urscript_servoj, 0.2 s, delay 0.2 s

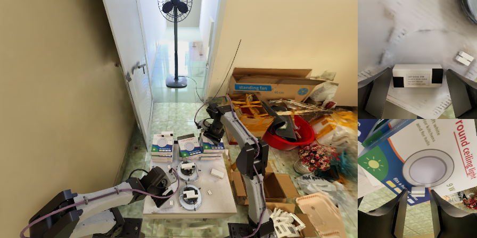R joints 19 133 132 -85 -3 -44, 419 -184 132, 5 7 -100, 89 -46 1, 34. L joints -47 70 26 -15 4 8, 159 128 21, 30 -43 -85, -83 -56 0, 86. Camera -77 23 837, 69 3 -72, 4 -100 0
servoj([0.3268, 2.3156, 2.2985, -1.4821, -0.0534, -0.7678]) # right
rq_move(154) # right
servoj([-0.8215, 1.2196, 0.4464, -0.2567, 0.0772, 0.1322]) # left
rq_move(4) # left

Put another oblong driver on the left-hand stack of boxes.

servoj([0.3292, 2.3040, 2.2722, -1.4697, -0.0559, -0.7726]) # right
servoj([-0.8161, 1.2414, 0.4477, -0.2595, 0.0773, 0.1282]) # left
rq_move(12) # left
